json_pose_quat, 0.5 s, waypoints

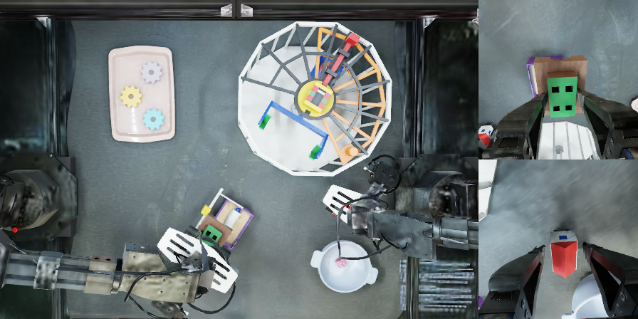R -22 -249 37, 0 -3 -100, -52 -85 2, 43. L -78 59 134, 1 -3 -100, 56 83 -2, 34. Camera 113 0 897, -3 -1 -100, 0 -100 1
{"right": {"position": [-0.022, -0.249, 0.037], "rotation": [0.013, 0.963, -0.270, 0.002], "gripper": 0.043}, "left": {"position": [-0.078, 0.059, 0.134], "rotation": [0.009, 0.293, 0.956, -0.012], "gripper": 0.034}}

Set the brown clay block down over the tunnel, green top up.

{"right": {"position": [-0.022, -0.250, 0.037], "rotation": [0.013, 0.963, -0.269, 0.003], "gripper": 0.044}, "left": {"position": [-0.064, 0.019, 0.120], "rotation": [0.009, 0.284, 0.958, -0.028], "gripper": 0.023}}
